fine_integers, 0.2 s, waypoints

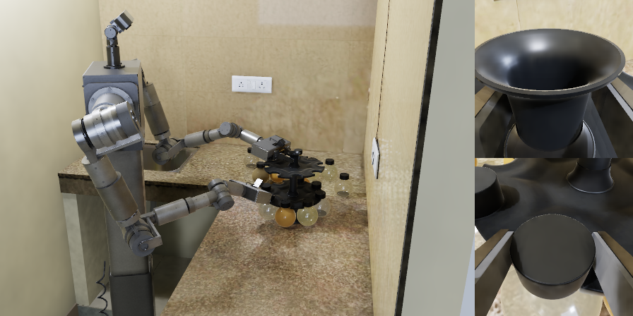R 541 20 115, 72 56 -42, 61 -80 -2, 40. L 651 55 249, 64 -75 -16, -76 -65 -1, 38. Camera 178 -1766 933, 13 93 -34, 99 -14 0
54099,1952,11463,-22576,-7486,-14434,4013,65109,5507,24909,18646,-8734,15920,3765

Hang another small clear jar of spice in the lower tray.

53891,2429,11391,-22698,-7252,-14686,3604,65070,5453,24842,18631,-8675,15830,3344
